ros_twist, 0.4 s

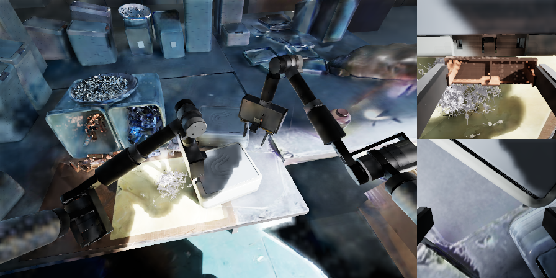R 671 -181 158, -10 8 -99, 57 82 0, 73. L 538 57 125, 1 0 -100, -94 -34 0, 57. Base. Head 0 48. Camera 146 0 741, 67 0 -75, 0 -100 1

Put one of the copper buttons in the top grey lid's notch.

right_twist: {linear: {x: 0.099, y: 0.088, z: -0.043}, angular: {x: -0.03, y: -0.03, z: 0.45}}
right_gripper: {position: 0.072}
left_twist: {linear: {x: -0.002, y: -0.005, z: -0.002}, angular: {x: 0.00, y: 0.00, z: 0.00}}
left_gripper: {position: 0.044}
cmd_vel: {linear: {x: 0.000, y: 0.000}, angular: {z: 0.000}}
head: {pan: 0.00, tilt: 0.00}
